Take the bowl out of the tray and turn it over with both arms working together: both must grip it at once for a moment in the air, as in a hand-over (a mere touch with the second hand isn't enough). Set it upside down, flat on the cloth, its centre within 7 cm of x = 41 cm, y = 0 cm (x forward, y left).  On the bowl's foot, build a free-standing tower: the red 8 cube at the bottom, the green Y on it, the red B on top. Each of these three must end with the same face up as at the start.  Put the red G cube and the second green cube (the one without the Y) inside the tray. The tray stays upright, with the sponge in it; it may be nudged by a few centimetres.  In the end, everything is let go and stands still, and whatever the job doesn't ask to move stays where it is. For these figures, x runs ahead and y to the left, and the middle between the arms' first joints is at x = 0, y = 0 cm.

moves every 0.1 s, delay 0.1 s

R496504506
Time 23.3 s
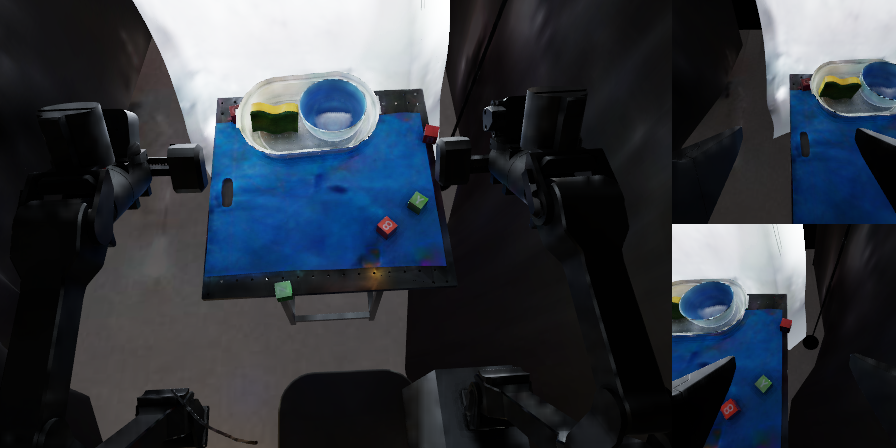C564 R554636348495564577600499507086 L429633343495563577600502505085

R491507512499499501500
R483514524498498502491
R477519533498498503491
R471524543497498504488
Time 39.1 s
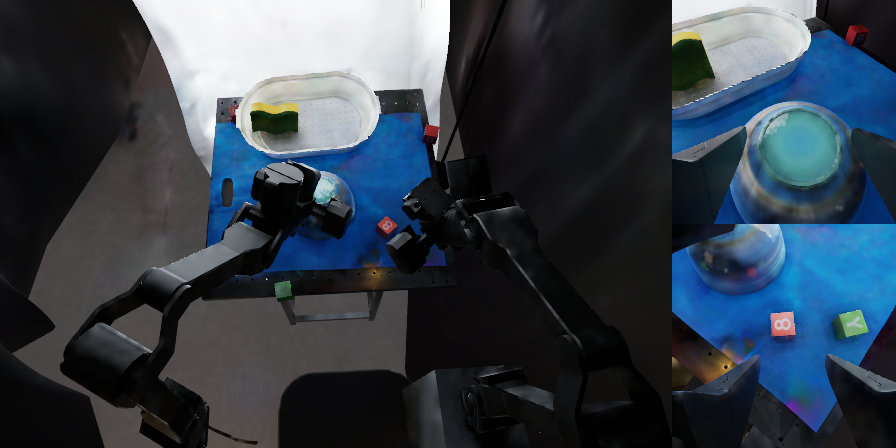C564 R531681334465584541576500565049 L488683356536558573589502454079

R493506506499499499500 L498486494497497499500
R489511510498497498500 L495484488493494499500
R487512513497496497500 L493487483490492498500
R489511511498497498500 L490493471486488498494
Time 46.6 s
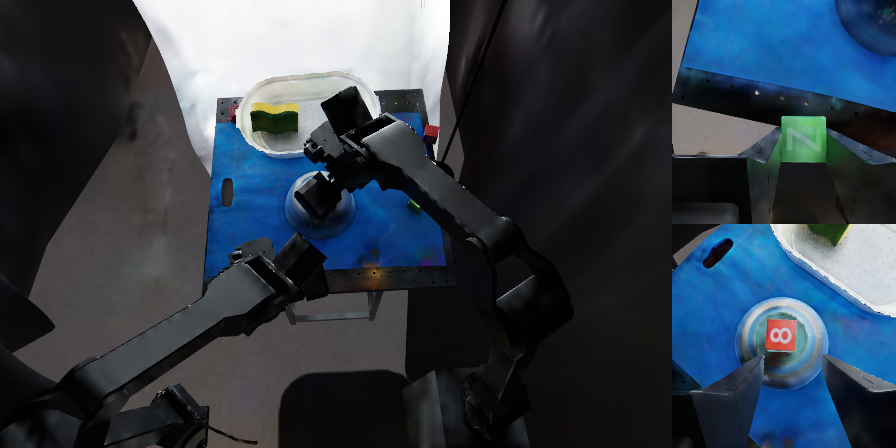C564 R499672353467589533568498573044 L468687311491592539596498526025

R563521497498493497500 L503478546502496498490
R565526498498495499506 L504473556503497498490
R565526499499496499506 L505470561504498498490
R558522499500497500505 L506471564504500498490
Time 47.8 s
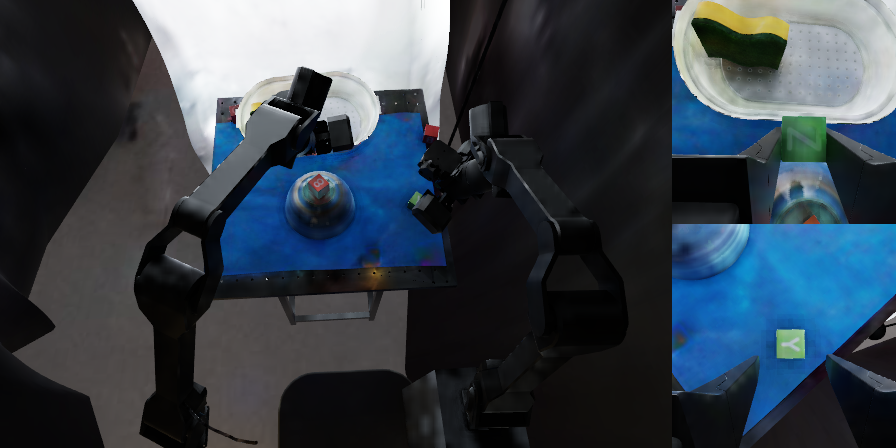C564 R541687354465590527561499579050 L483678380503584554599489511025

L525517546505509501490
L518512532504506501490
L511508521503504500490
L505504509
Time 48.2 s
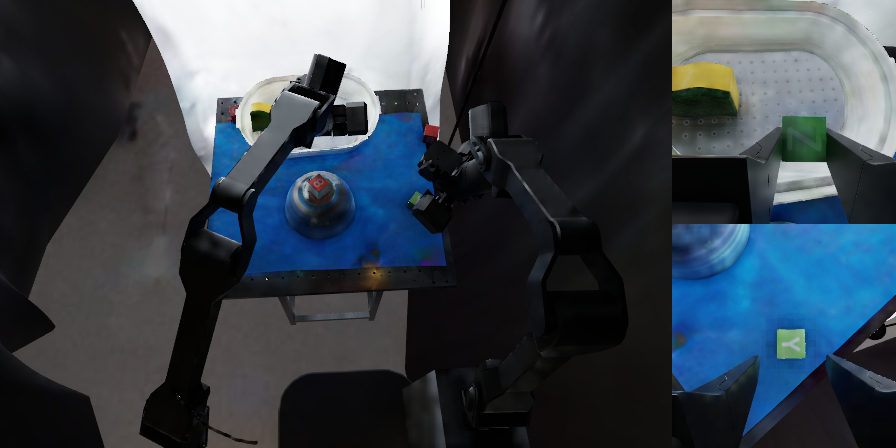C564 R541687354465590527561499579050 L491685397509580559599490499025

L502502503
hold
hold
R499507502 L500506502
R497514504 L500511504499499501490
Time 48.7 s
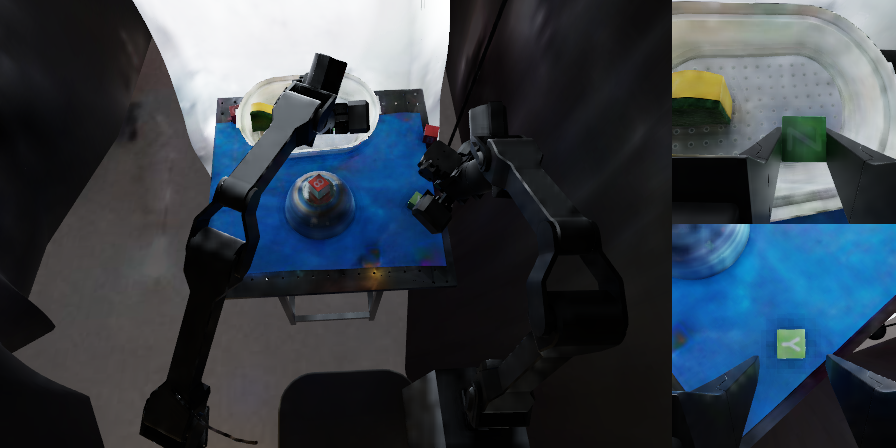C564 R541687354465589528561499579050 L492686398510580559599489498025

R494526505 L501519506
R492533507 L501522508
R494528505 L502519506
R496519504 L501513504
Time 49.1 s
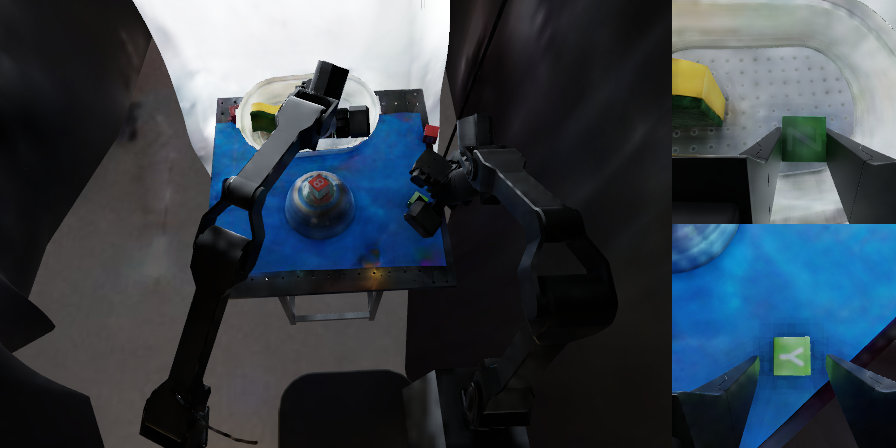C564 R539697356465589527560499580050 L492693400508581558600490499025

R498509502 L501507502
R499505501 L500503502
R500502499500501500463 L500502501500500500520
R500501500500501500463 L500501501500500500520
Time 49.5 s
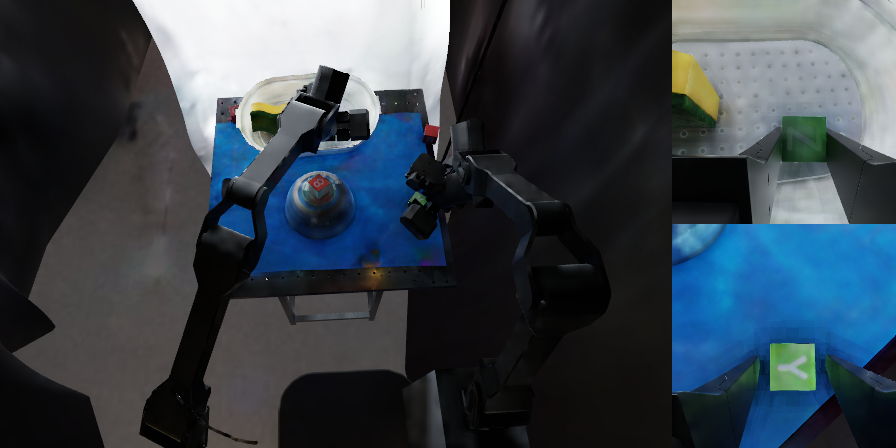C564 R538701357465589528561499580044 L492695401508581558600490499027

R500501500500500500477 L500501500500500500515
R500500500500500500490
R500500500500500500491
R499500500500500500491
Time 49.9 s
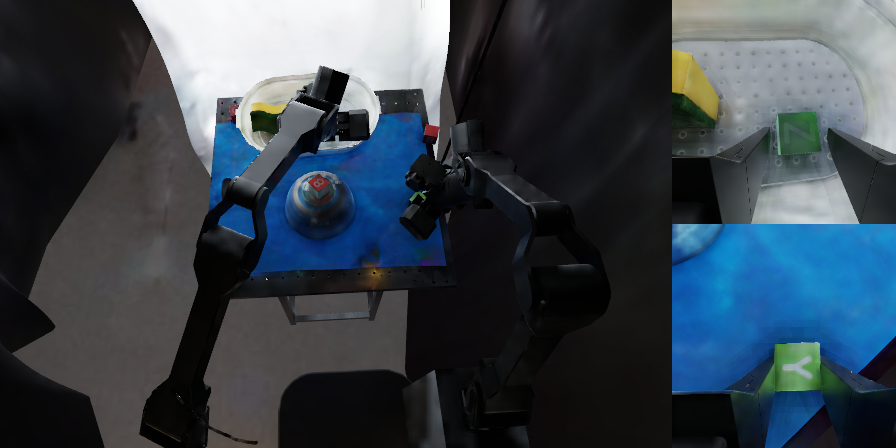C564 R538701357465589528561499579024 L492696401508581558600490499043

R502493499500501500490 L500490497
R503486497499503500490 L499482493500501500500
R497477497499504500490 L494468487500502501500
R493473496499505499490 L490461483
